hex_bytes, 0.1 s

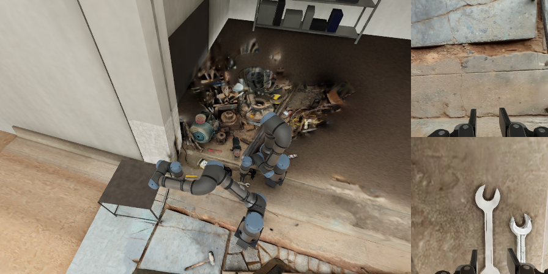R 327 1659 899, 0 100 1, -28 1 -96, 37. L -185 1555 772, 9 100 -3, -93 9 36, 29. Camera 1882, 0 76 65, 100 0 0

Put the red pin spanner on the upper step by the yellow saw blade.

8047FF803800800800944800800800800800800A91
